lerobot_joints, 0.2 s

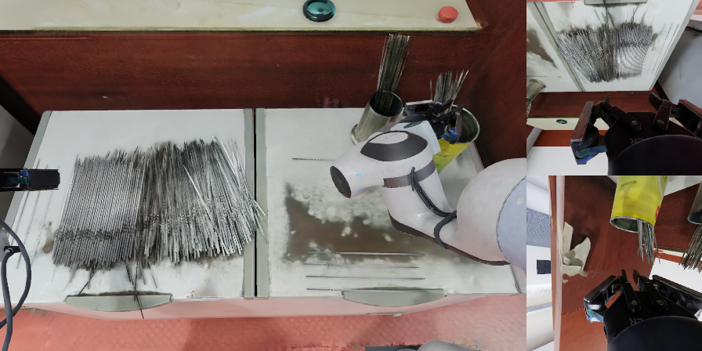R joints -23 -7 39 -144 -99 108 127, 545 -432 334, 56 -83 -7, 80 56 -23, 23. L joints 4 -63 6 -158 1 125 8, 347 397 402, 48 -2 -88, 1 100 -1, 88. Camera 79 6 918, 46 -2 -89, -2 -100 1
{"right_j1.pos": -23.5, "right_j2.pos": -7.0, "right_j3.pos": 39.2, "right_j4.pos": -144.4, "right_j5.pos": -99.3, "right_j6.pos": 108.2, "right_j7.pos": 127.2, "right_grip.pos": 26, "left_j1.pos": 3.7, "left_j2.pos": -62.7, "left_j3.pos": 6.1, "left_j4.pos": -158.4, "left_j5.pos": 0.6, "left_j6.pos": 124.6, "left_j7.pos": 7.7, "left_grip.pos": 100}

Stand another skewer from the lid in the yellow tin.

{"right_j1.pos": -23.4, "right_j2.pos": -6.7, "right_j3.pos": 39.5, "right_j4.pos": -144.3, "right_j5.pos": -99.3, "right_j6.pos": 107.5, "right_j7.pos": 127.4, "right_grip.pos": 25, "left_j1.pos": 3.7, "left_j2.pos": -62.7, "left_j3.pos": 6.1, "left_j4.pos": -158.4, "left_j5.pos": 0.6, "left_j6.pos": 124.6, "left_j7.pos": 7.7, "left_grip.pos": 100}
